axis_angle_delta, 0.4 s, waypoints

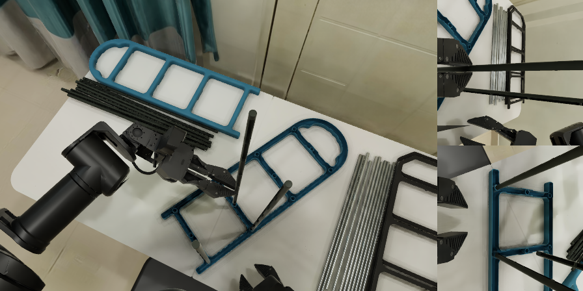R 186 -45 69, 29 50 -81, 86 -50 0, 35. L 333 81 174, 8 -91 -41, -100 -9 0, 9. Camera 150 28 888, 35 16 -92, 42 -91 0

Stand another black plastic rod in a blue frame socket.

right position: 0.0 0.0 0.0; gripper: 3.5
left position: 0.2 -0.2 -0.7; rotation: -0.67 -0.47 0.58 0.4; gripper: 0.0
